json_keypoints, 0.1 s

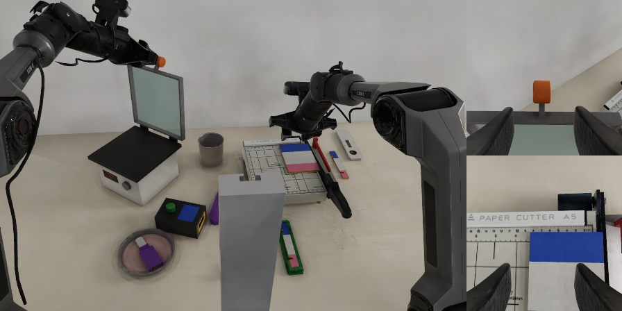R 520 -202 67, 47 12 -87, 2 -99 -13, 48. L 555 151 280, 68 -50 -54, -59 -81 0, 45. Camera -227 20 603, 78 -7 -62, -9 -100 0
{"right": {"points": [463.4, -216.7, 171.7, 519.5, -168.2, 71.3, 520.9, -235.9, 62.6]}, "left": {"points": [473.5, 210.6, 344.3, 535.6, 124.5, 279.6, 574.1, 176.8, 279.5]}}

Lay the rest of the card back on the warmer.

{"right": {"points": [470.5, -216.7, 169.8, 526.3, -148.5, 72.0, 528.4, -255.6, 58.2]}, "left": {"points": [473.3, 210.6, 344.1, 535.2, 124.2, 279.5, 574.0, 176.9, 279.4]}}
